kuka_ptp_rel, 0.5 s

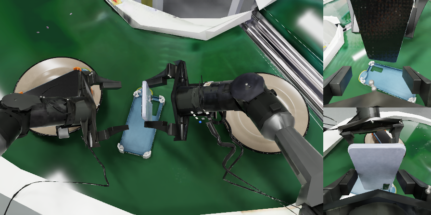R joints 26 109 -79 66 54 66, 326 54 182, 3 84 -55, 96 14 26, 75. L joints -2 87 -43 -80 48 -46, 319 127 154, 44 -74 -51, -90 -32 -30, 83. Camera 11 8 871, 41 3 -91, 14 -99 3

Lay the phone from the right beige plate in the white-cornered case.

R: PTP_REL {A1 0.05, A2 0.15, A3 -0.14, A4 0.00, A5 -0.01, A6 -0.02}
R: GRIP(63.2)
L: PTP_REL {A1 -0.10, A2 0.08, A3 -0.07, A4 -0.04, A5 -0.18, A6 -0.20}
L: GRIP(83.8)
